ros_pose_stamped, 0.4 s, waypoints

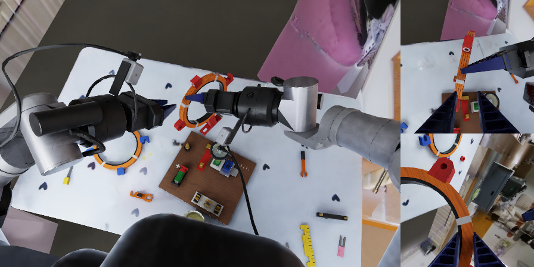R 465 91 306, 9 87 -49, -41 48 78, 18. L 413 129 359, 67 -48 -58, -35 -88 32, 29. Camera 140 -12 915, 36 8 -93, 23 -97 0
right_pose: {position: {x: 0.4653, y: 0.0910, z: 0.3056}, orientation: {x: -0.160, y: 0.848, z: 0.484, w: 0.144}}
right_gripper: {position: 0.0181}
left_pose: {position: {x: 0.4131, y: 0.1291, z: 0.3587}, orientation: {x: 0.882, y: -0.096, z: 0.401, w: 0.226}}
left_gripper: {position: 0.0285}

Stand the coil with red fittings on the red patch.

right_pose: {position: {x: 0.4371, y: 0.0960, z: 0.3034}, orientation: {x: -0.218, y: 0.848, z: 0.468, w: 0.117}}
right_gripper: {position: 0.0000}
left_pose: {position: {x: 0.4138, y: 0.1278, z: 0.3600}, orientation: {x: 0.881, y: -0.101, z: 0.407, w: 0.219}}
left_gripper: {position: 0.0279}
